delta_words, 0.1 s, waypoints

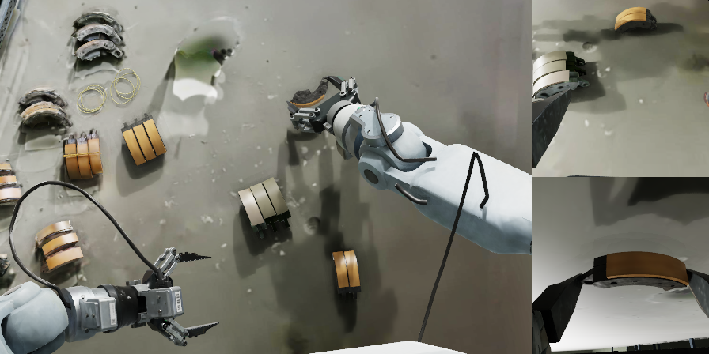R 76 1298 376, -38 75 55, -84 -2 -55, 83. L -81 1210 27, 80 58 16, 13 10 -99, 101. Camera 1331, 0 99 17, 100 0 0

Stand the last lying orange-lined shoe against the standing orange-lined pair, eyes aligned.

R right 25 up 37 near 59 tipnear 11 cw 10 tipleft 12 close 16 L away 1 tipaway 0 open 1
